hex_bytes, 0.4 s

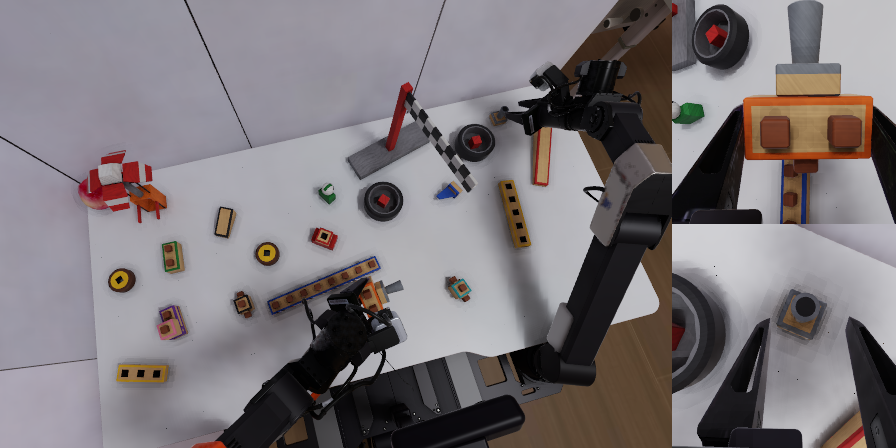R 414 753 493, -41 72 56, 80 -1 60, 42. L 61 682 58, 49 63 61, 38 47 -79, 63. Camera 823, 0 96 28, 100 0 0

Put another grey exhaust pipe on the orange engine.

8088017FC8008008008C2800800800800800800C0E
